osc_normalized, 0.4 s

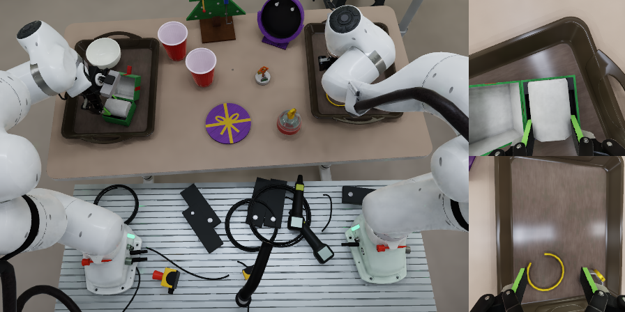R 458 -339 109, 25 -27 -93, -4 -96 27, 79. L 406 399 52, -7 -23 -97, -96 28 0, 51. Camera -223 25 1105, 38 -1 -93, -6 -100 -1

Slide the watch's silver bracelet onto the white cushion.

[-0.187, -0.301, -0.079, 0.212, -0.041, -0.683, -0.79, 0.000, 0.000, 0.000, 0.000, 0.000, 0.000, 0.76]
